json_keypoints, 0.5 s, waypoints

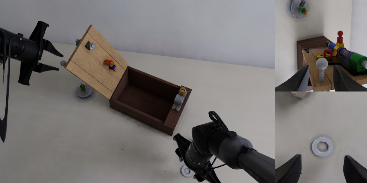R 235 -178 55, 1 0 -100, -71 -71 -1, 53. L 381 250 270, 48 -36 -80, 81 -15 56, 33. Camera 9 -63 697, 59 12 -80, 20 -98 0
{"right": {"points": [233.2, -178.3, 174.8, 260.6, -152.2, 55.2, 208.8, -204.1, 54.4]}, "left": {"points": [322.7, 292.7, 366.1, 402.2, 245.7, 285.0, 358.9, 253.8, 255.3]}}

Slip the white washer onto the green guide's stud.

{"right": {"points": [238.0, -180.8, 131.0, 264.1, -152.2, 11.5, 211.1, -203.6, 10.5]}, "left": {"points": [322.7, 292.7, 366.1, 402.4, 245.7, 285.2, 358.6, 253.8, 255.1]}}
